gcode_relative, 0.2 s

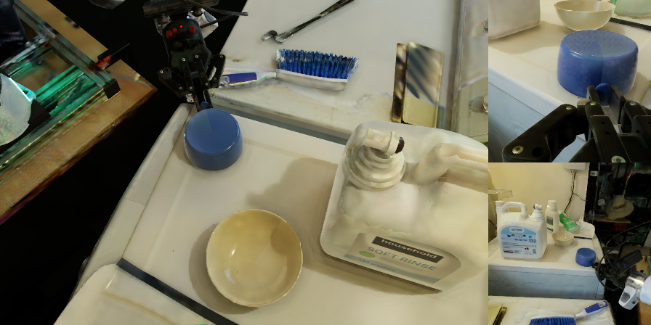R 387 268 112, 84 -49 -24, -51 -86 0, 17. Camera 729 2 715, -30 33 -89, 75 67 0

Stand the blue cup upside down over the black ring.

G91 G1 X-0.2 Y-0.2 Z-0.6 A-0.1 B0.1 C0.1 S36.4
